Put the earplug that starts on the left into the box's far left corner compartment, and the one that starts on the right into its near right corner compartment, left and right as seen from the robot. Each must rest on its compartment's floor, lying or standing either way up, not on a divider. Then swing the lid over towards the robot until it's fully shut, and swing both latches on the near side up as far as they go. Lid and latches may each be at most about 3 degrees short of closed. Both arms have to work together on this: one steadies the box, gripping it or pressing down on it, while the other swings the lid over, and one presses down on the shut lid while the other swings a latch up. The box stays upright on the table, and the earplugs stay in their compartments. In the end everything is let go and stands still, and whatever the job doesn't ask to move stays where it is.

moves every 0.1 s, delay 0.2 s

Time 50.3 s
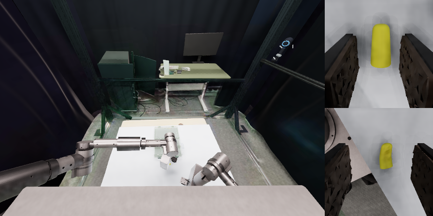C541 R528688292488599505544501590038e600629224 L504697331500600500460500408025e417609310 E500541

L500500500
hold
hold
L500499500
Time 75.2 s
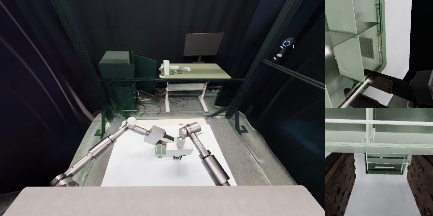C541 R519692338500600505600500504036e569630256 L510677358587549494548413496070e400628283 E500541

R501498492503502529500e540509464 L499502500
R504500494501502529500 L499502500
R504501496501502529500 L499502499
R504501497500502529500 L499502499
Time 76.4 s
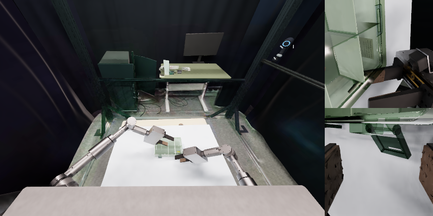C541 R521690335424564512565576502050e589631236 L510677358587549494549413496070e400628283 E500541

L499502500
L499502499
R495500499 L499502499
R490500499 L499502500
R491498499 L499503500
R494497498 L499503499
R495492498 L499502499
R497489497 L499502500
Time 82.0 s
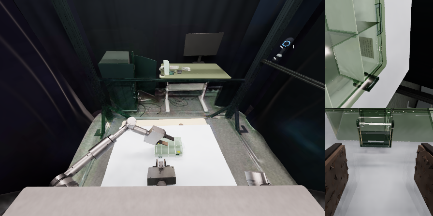C541 R492692333497555583600500504043e584633272 L510677358587549494548413495070e400628283 E500541

Re498494523 L498502500e500500501
Re497493523 L499502499e501500501
Re497493523 L499502499e501500501
Re496493522 L499502499e501500501
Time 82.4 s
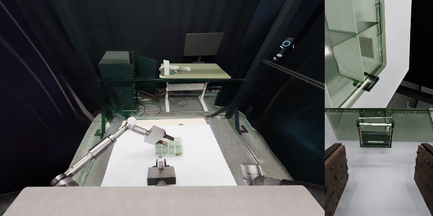C541 R492692333497555583600500504043e584631278 L510677358587549494548413496070e400628283 E500541

Re496492522 L499503499e500500501
Re495492522 L499503499e500500501
Re495491521 L499503499e501500501
Re495492518 L499503499e501500501
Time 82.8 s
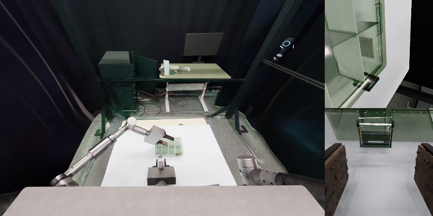C541 R492692333497555583600500504043e582629284 L510677358587549494548413495070e400628283 E500541

L498502500
L498502500
L499502499
L499502499
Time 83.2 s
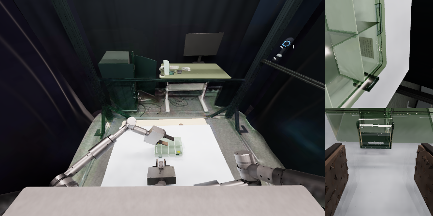C541 R493692333497555583600500504043e581627288 L510677358587549494548413495070e400628283 E500541

L499503499
L499503499
L499502499
L499502500
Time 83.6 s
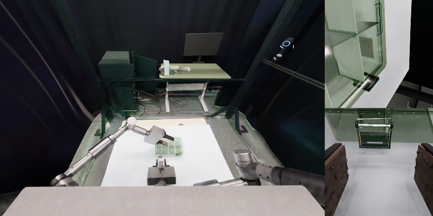C541 R493692333497555583600500504043e581627289 L510677358587549494548413495070e400628283 E500541

L498503500
R498501504503500500500 L499503499
R495503508506499500500 L499502499
R496504511508499500494e498508478 L499502499
R498504513509500500494e497508477 L499502499
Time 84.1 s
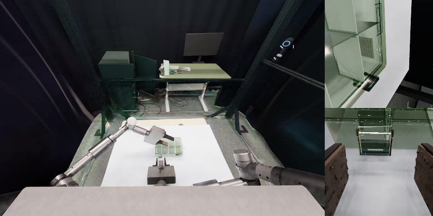C541 R492692335497552585600500504043e580627288 L510677358587549494548413495070e400628283 E500541

R500504511505500500495 L499502499
R499502509 L499503500
R500501505500500500482e503505484 L499503500
R500500502499500500483e505508477 L499502499
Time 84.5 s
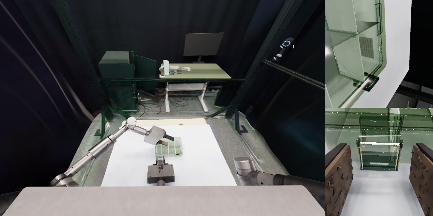C541 R492694339496544590600499505037e579629282 L510677358587549494548413495070e400628283 E500541

R501501499497501500493 L498502499
R501501499497500500494 L498503499
R500500498484500499494e511504488 L499503499
R501500497470500498504e511504489 L499502499
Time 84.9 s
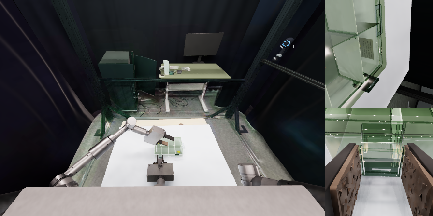C541 R491693340496546589600500504026e581631277 L510677358587549494548413495070e400628283 E500541

R502501497465500499500 L499502499
R500498498466500499500 L499503499
R499498497466499499500 L499502499
R499497497466499499500 L499502500
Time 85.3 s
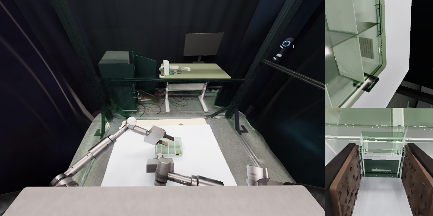C541 R491693339497574568600500503026e583632275 L510677358587549494548413495070e400628283 E500541

R499497498466499498500 L498503500
R498496498466499498500 L499502499
R497497499480499500514 L499502499
R498498500494498500513 L499503499
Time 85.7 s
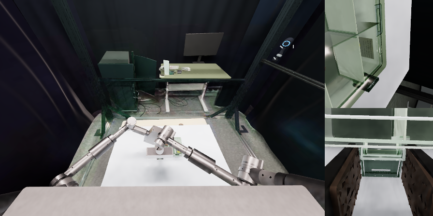C541 R491692338500598517600500502026e575627284 L510677358587549494548413495070e400628283 E500541

R500498497501500512512 L499503499
R498496493504500525506 L498503499
R503500492503502529500 L498503499
R505501494501502529500 L499502499
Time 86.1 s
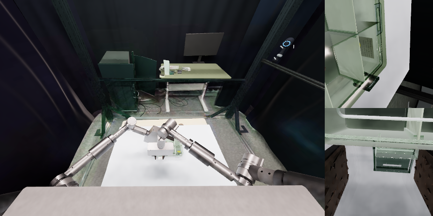C541 R489690337488599508599512505044e577626284 L510676358587549494548413495070e400628283 E500541

R506501497500502529500 L499502499
R505502497500502529500 L499502499
R505502497500502529505e528503454 L499502499
R505501497499502529505e520500459 L498502499
